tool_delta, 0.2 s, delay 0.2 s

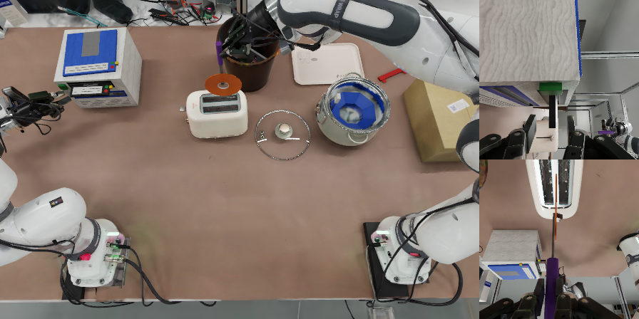R -49 640 563, -73 68 -7, 10 1 -100, 16. L -655 900 586, 87 -1 50, -1 -100 0, 36. Camera 1061, -1 94 35, 100 1 0

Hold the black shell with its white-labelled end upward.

R500500500500500500484 L498501501500500500499
